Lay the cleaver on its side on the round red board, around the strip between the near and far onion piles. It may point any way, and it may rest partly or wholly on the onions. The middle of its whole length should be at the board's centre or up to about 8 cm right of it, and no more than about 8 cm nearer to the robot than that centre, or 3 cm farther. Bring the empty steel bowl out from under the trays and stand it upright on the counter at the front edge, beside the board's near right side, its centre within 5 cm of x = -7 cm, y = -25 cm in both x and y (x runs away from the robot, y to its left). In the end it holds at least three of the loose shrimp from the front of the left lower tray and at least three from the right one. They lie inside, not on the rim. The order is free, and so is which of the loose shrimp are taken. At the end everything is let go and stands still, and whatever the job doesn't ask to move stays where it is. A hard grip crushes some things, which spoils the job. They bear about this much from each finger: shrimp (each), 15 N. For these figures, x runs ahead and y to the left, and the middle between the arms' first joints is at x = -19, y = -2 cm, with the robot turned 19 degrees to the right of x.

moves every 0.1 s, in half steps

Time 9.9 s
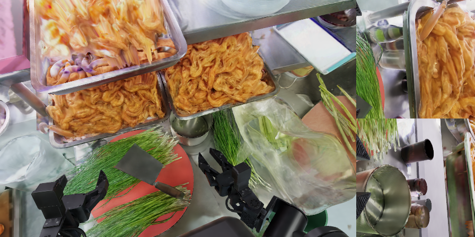C564 R527701316461541582592513537040e610649206 L428675290490556582599498514103e435662164

R584532592490568506500e389570466
R564544590491570508500
R521550567493554507509
R489552547494542506509
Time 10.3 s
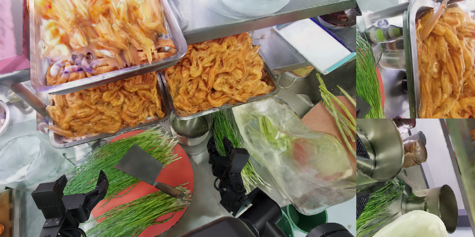C564 R539710331499545589598517492044e589662204 L428675290490556582599498514103e435662164

R483534522496522505507e457528534
R485514507e500508523
R498504501
R495506496
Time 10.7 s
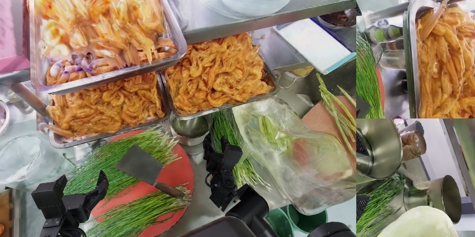C564 R537712334504546589597520486049e584665207 L428675290490556582599498514103e435662164

R497508495
R498508497
R499506498
hold
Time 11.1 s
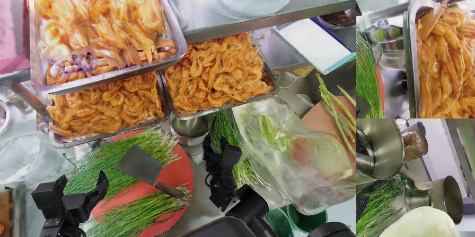C564 R537712334503546589597519486049e584665208 L428675290490556582599498514103e435662164

hold
hold
R500518526
R500536552
R504548578e493522580
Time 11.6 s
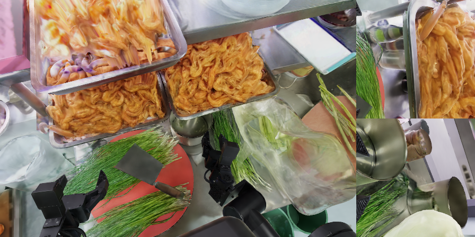C564 R536718340503547588597519487049e582667213 L428675290490556582599498514103e435662164

R504554592e491520595
R503552595
R499548588
R501538570
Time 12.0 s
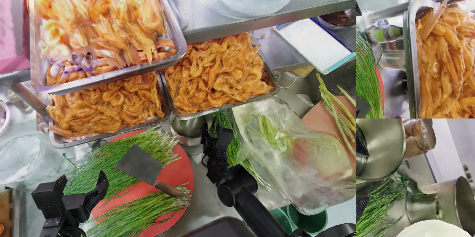C564 R537730356503547588597519487049e578670230 L428675290490556582599498514103e435662164

R505528556e491500565
R504524547e499496562
R501520547
R496510528502498499460
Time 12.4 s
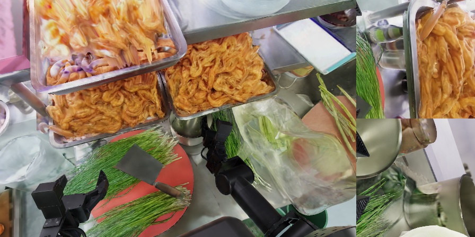C564 R538735365503546589597519487045e576670240 L428675290490556582599498514103e435662164

R497500511500500500460
R498498501500500500460
R498498501501500502478
R498500501501500502487
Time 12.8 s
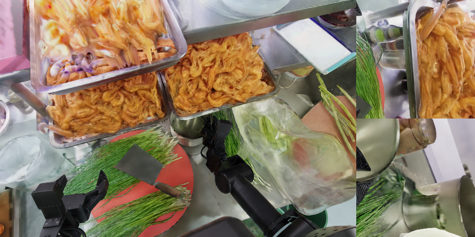C564 R538735366503546589597519487013e575670241 L428675290490556582599498514103e435662164

R500498500500500500487
R500500500500500500487
hold
hold
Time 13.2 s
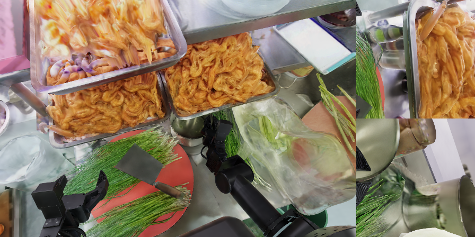C564 R538735366503546589597519487013e576670240 L428675290490556582599498514103e435662164

hold
hold
R511478488
R522458474
R533426474
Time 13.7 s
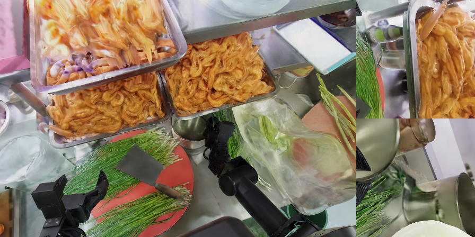C564 R540731362503548588597518487013e581669237 L428675290490556582599498514103e435662164

R535402480
R537380477
R541376464
R543384437506498501484
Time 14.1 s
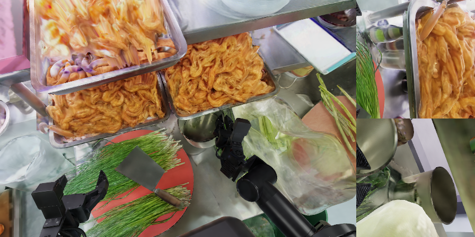C564 R548710354503547588597519487017e597664228 L428675290490556582599498514103e435662164

R547394416504496500483
R549438386499488498484
R552464373500484500485
R555496362499480498485e564394372
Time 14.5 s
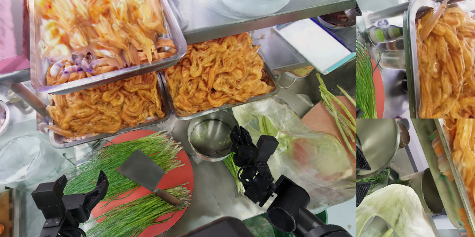C564 R557697333494545589598520497015e614648211 L428675290490556582599498514103e435662164

R551510359498478497486e543386374
R550526355496480498490
R544532356496478498490
R529556359495482496490
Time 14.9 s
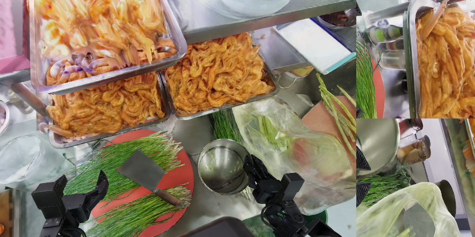C564 R564701305480545587597519513015e619628191 L428675290490556582599498514103e435662164

R519570365496484498490e472456433
R501586388496488500490e456498445
R500594413497494499490
R487592454
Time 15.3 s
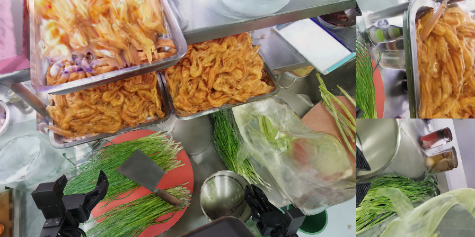C564 R565719284473547584596519521014e612627182 L428675290490556582599498514103e435662164

R486592481
R486562500
R487540501
R489526505501498502488
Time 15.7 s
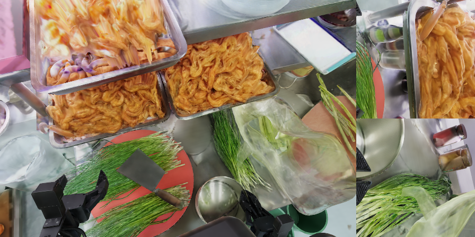C564 R563731283473546584596519520012e606637183 L428675290490556582599498514103e435662164

R492526503500498500489
R496518500500500500489
R498512497
R498510494
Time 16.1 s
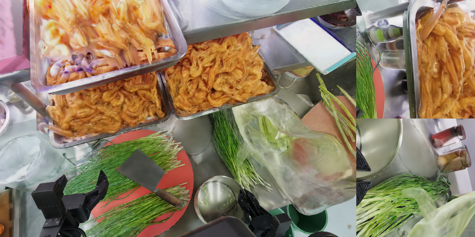C564 R563732284473545585596519521012e604639184 L428675290490556582599498514103e435662164

R498510494
R498510494
R497510492
R497510492
R498510494
R498510494
R497510492
R499510491
R500510493
R498510494
R497508492497498499532
R497506492497498499532
R498472494497500499528
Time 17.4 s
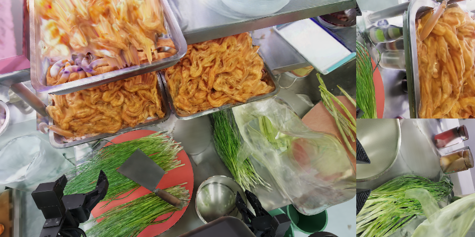C564 R562732283473546584596519521036e606638184 L428675290490556582599498514103e435662164

R502436499500500500512
R493408511498492497500
R483398522494484490500
R463400550491468482500
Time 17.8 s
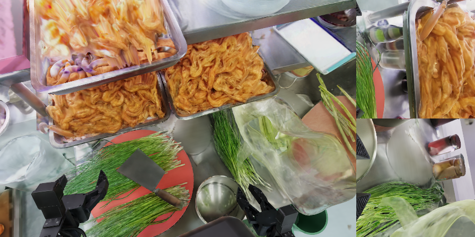C564 R560716286469552580595515527043e616626186 L428675290490556582599498514103e435662164

R446412567486454478500
R437414580487448475500e581462614
R436416583488448474500e563484626
R438416589491450475496
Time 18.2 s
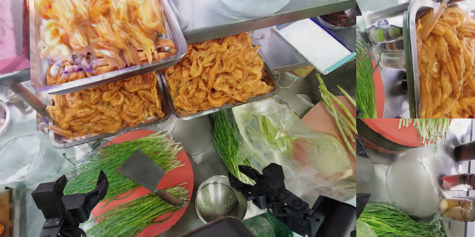C564 R548703299455569557582507556043e632617211 L428675290490556582599498514103e435662164

R435414593491450475500
R442400600494452475500
R449388607498452478500
R468380603501462483500
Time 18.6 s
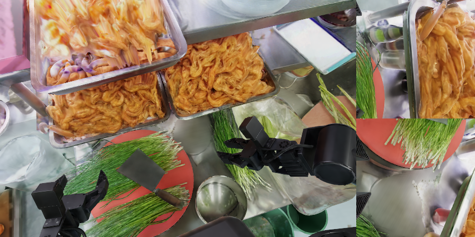C564 R537686315451581533560504580040e635609249 L428675290490556582599498514103e435662164

R484374595503472486500
R499370581507486496500
R511366574508494502500
R517370568508498505500
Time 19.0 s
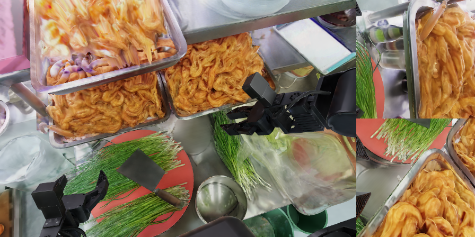C564 R538661328450582528551502586040e632596262 L428675290490556582599498514103e435662164

R518372574510500505500
R514404586509500506500
R511432600507502507500
R508464587505502504500
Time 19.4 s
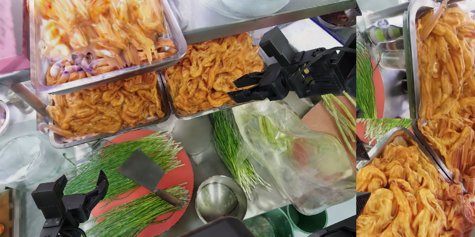C564 R540643346446577532551500586040e630589266 L428675290490556582599498514103e435662164

R507486571504500502500
R505500537
R505504511
hold
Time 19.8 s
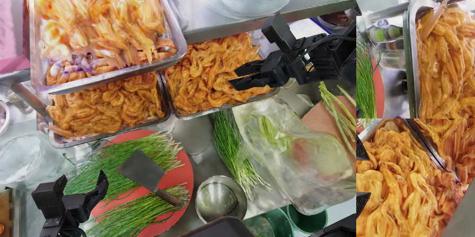C564 R541642353445577533551500586040e627585269 L428675290490556582599498514103e435662164

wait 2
R483524506500496500500
R466548514500490500500
R468562513499490498500
R472562513497492499500
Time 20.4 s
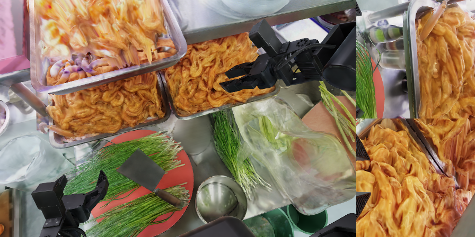C564 R535650356442576530546499589040e624584273 L428675290490556582599498514103e435662164

R481550507
R490540504
R493532504
R492532503
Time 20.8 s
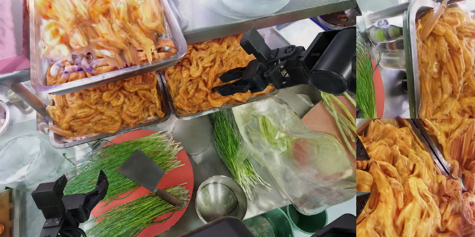C564 R532658357442576529545500589040e622583277 L428675290490556582599498514103e435662164

R496520500499498498495
R497508499499498498495
R499500503502500499491
R498500501500500500491
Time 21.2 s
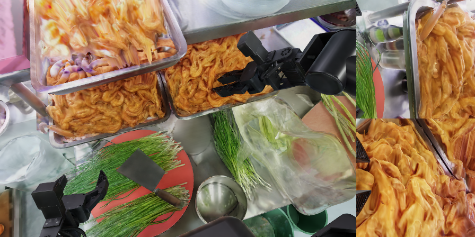C564 R532659357443577529545500590033e621583278 L428675290490556582599498514103e435662164

R499500498500500500491
R500500500500500500491
R500500500500500500491
R500498500500500500491
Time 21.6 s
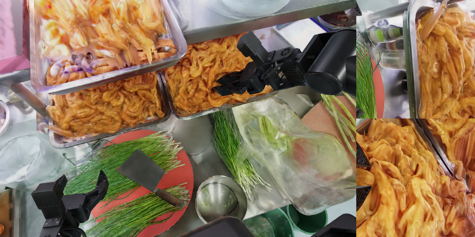C564 R532660357443577528545500590023e621583278 L428675290490556582599498514103e435662164

R500498500500500500491
R500500500500500500491
R500500500500500500495
R500500500500500500495
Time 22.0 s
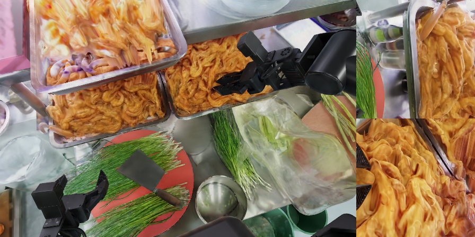C564 R532660357443577528545500590021e621583277 L428675290490556582599498514103e435662164

R500478500500500500495
R500456500500500500506
R507438496
R517436489
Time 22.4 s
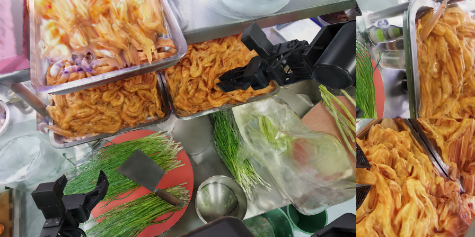C564 R533652356443577528544501590021e622582276 L428675290490556582599498514103e435662164

R527442483
R530448481
R517468489
R503484501
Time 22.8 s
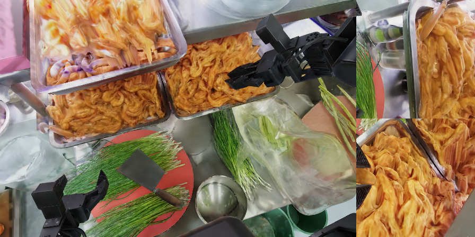C564 R538644353443577528545500589021e626584270 L428675290490556582599498514103e435662164

hold
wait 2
R501504464501500497500
R500510429500500496500
R490538402497498495500
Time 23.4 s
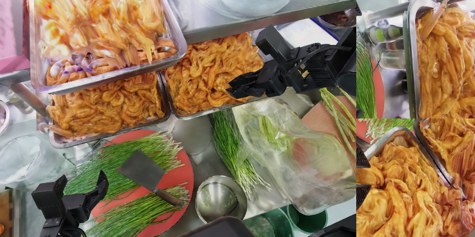C564 R538647344445579528545499589021e629588267 L428675290490556582599498514103e435662164

R487564393496500493500
R484600406494498494500
R480624427494498494500
R485638427492500491500
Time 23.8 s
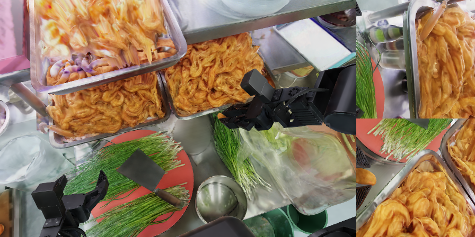C564 R535666328449581527545498589021e631595263 L428675290490556582599498514103e435662164

R490638417490498488500
R500628403489498486500
R507620391488498484500
R513606381486498481500
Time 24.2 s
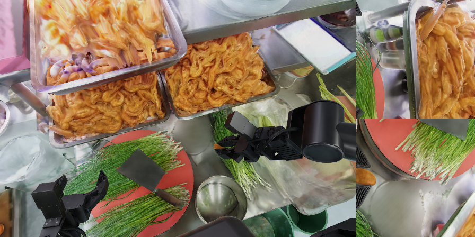C564 R535690310458588523545499589021e630597266 L428675290490556582599498514103e435662164

R518598375486498478500
R522596373486498478500
R525598371484498479500
R519610387486498481500
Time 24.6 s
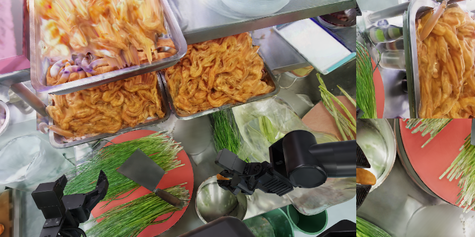C564 R539709289471594517545498589021e623597276 L428675290490556582599498514103e435662164

R511620401485498484500
R502634435488498489500
R490638469494498494500
R488618489
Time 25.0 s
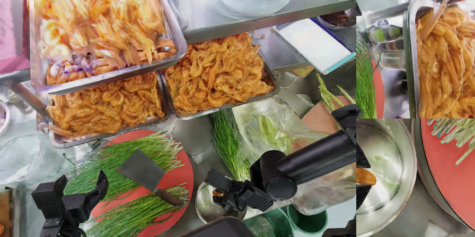C564 R537734280476596513545499589021e607607291 L428675290490556582599498514103e435662164

R489596490
R489576497
R487564499
R493536497
